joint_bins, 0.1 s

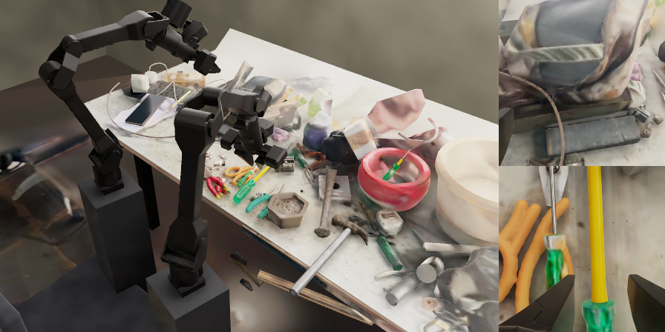R joints 31 107 76 -43 2 10, 351 -17 64, 25 11 -96, 35 -94 -2, 26. L joints 0 70 73 -43 0 0, 354 220 282, 76 0 -65, 0 -100 0, 86. Camera -316 -891 872, 48 65 -59, 81 -59 0

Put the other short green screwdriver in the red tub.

133 125 122 128 129 130 80 128 128 128 128 128 128 255
